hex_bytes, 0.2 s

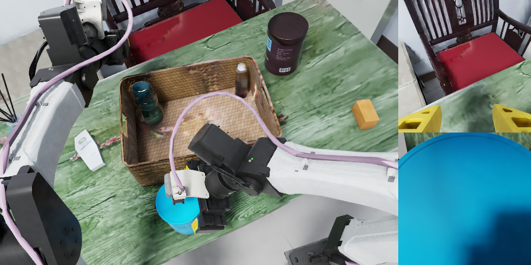R -84 623 175, -62 77 -13, -18 1 98, 91. L -258 456 513, 3 44 90, 100 1 -3, 42. Camera 710, -10 87 48, 99 11 0

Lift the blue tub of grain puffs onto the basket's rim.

7FC7FB8008008008003C48008008008008008008DE
